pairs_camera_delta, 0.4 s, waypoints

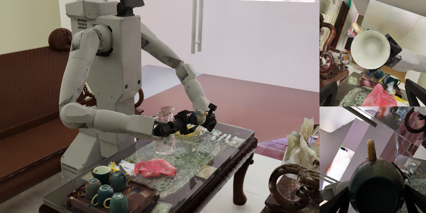R 174 64 1746, 78 -25 57, 35 93 -7, 70. L 221 76 1855, -37 -6 -93, -80 -49 35, 88. Camera 912, 0 -94 -34

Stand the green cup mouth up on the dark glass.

R: position x=+15 y=-12 z=+17 rotation rx=+4.9 ry=+1.2 rz=-3.1 grip=-41 | L: position x=+0 y=+0 z=+0 rotation rx=-0.1 ry=+0.0 rz=+0.0 grip=+2
